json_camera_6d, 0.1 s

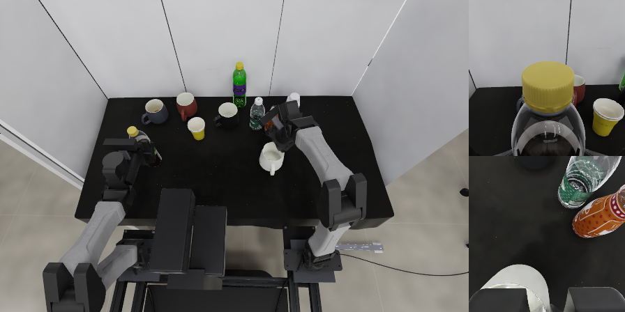R 177 -29 955, -23 8 97, 74 -63 23, 7. L -328 -37 892, 3 -78 63, 100 1 -3, 58. Camera 934, -2 -48 -88
{"right": {"position": [0.177, -0.029, 0.955], "rotation": [-0.629, -0.773, -0.083, 0.742, -0.629, 0.232], "gripper": 0.007}, "left": {"position": [-0.328, -0.037, 0.892], "rotation": [-0.015, -0.627, -0.779, 1.000, 0.011, -0.029], "gripper": 0.058}}

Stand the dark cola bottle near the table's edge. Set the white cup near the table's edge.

{"right": {"position": [0.203, -0.009, 0.941], "rotation": [-0.642, -0.763, -0.074, 0.732, -0.638, 0.238], "gripper": 0.000}, "left": {"position": [-0.328, -0.017, 0.894], "rotation": [-0.015, -0.638, -0.770, 1.000, 0.011, -0.029], "gripper": 0.017}}
